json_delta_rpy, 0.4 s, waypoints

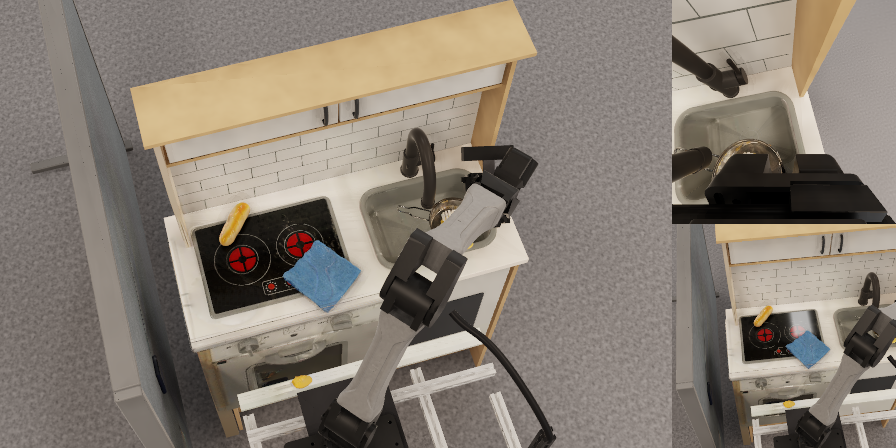R 340 -364 42, 49 -8 -87, -21 -98 -3, 5. Camera -424 135 1727, 44 -13 -89, -27 -96 0

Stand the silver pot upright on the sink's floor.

{"arm": {"position": {"x": 39.4, "y": 16.0, "z": -44.2}, "rotation": {"roll": -0.1, "pitch": 0.1, "yaw": -0.6}, "grip": 0.00}}
